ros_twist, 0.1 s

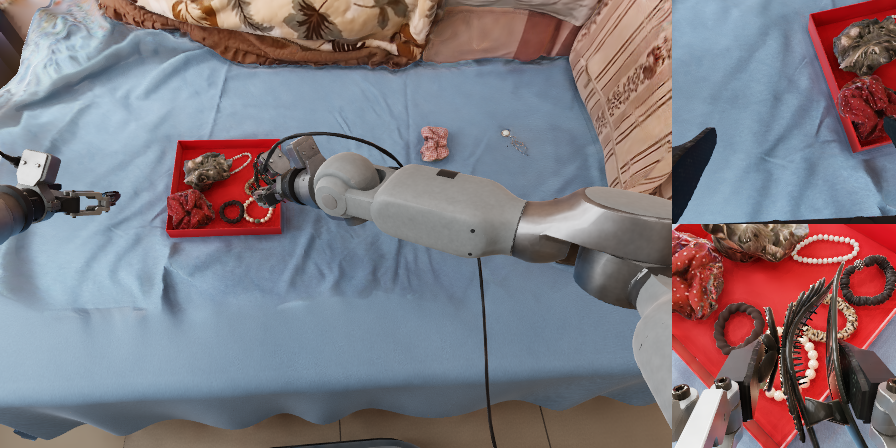R 571 124 78, 44 48 -76, 67 -74 -8, 46. L 512 412 177, 63 -12 -77, -18 -98 0, 100. Camera 104 29 820, 46 -6 -89, -5 -100 4

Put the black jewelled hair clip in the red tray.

right_twist: {linear: {x: -0.010, y: 0.131, z: -0.009}, angular: {x: -0.01, y: 0.02, z: -0.22}}
right_gripper: {position: 0.035}
left_twist: {linear: {x: 0.000, y: 0.000, z: 0.000}, angular: {x: 0.00, y: 0.00, z: 0.00}}
left_gripper: {position: 0.100}
